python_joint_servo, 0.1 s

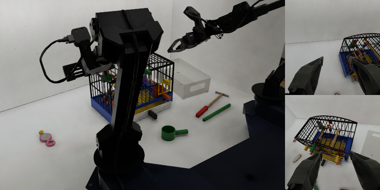R joints 20 -24 53 51 9 -44, 327 -141 259, 71 41 -57, 38 -91 -18, 69. L joints -12 -25 61 -12 -10 5, 349 226 259, 88 -17 -44, -14 -99 9, 69. Camera -485 553 668, 72 -48 -50, -56 -83 0
right.servo_j([0.343, -0.411, 0.930, 0.887, 0.165, -0.765])
right.gripper.move(0.069)
left.servo_j([-0.211, -0.435, 1.068, -0.202, -0.181, 0.082])
left.gripper.move(0.069)

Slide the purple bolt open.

right.servo_j([0.414, -0.390, 0.950, 0.878, 0.067, -0.715])
right.gripper.move(0.059)
left.servo_j([-0.207, -0.428, 1.057, -0.185, -0.121, 0.079])
